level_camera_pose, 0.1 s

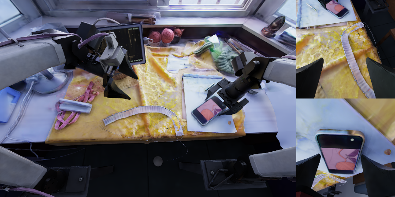R 317 521 225, -3 100 1, 57 2 -82, 86. L -53 378 236, 91 33 -24, -24 -2 -97, 87. Camera 547, 1 90 44, 100 -2 0
R579630306497600501557502418086 L487594309591533476476498403087

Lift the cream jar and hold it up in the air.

R581626308500600502556502417087 L487594309592533476475499403087
